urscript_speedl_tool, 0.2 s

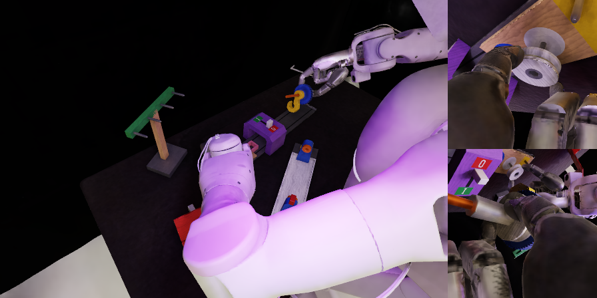R 264 489 667, -42 82 -38, 58 -8 -81, 15, tips -53 -84 193, -47 -102 193, -28 -77 100, -9 -79 93, 10 -87 83. L 11 647 536, 19 96 21, -70 -2 71, 43, tips -53 71 198, -53 126 200, -23 75 103, -3 77 97, 16 85 87. Camera 703, 0 75 66, 100 1 0

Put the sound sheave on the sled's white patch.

speedl(in_tool([0.000, 0.000, 0.000, 0.00, 0.00, 0.00]), a=5) # right
rq_move(255) # right
set_thumb([0.000, 0.000, 0.000]) # right
set_index([0.000, 0.000, 0.000]) # right
set_middle([0.000, 0.000, 0.000]) # right
set_ring([0.000, 0.000, 0.000]) # right
set_little([0.000, 0.000, 0.000]) # right
speedl(in_tool([0.003, 0.002, 0.010, 0.00, 0.00, 0.00]), a=5) # left
rq_move(255) # left
set_thumb([0.000, 0.000, 0.000]) # left
set_index([0.000, 0.000, 0.000]) # left
set_middle([0.000, 0.000, 0.000]) # left
set_ring([0.000, 0.000, 0.000]) # left
set_little([0.000, 0.000, 0.000]) # left
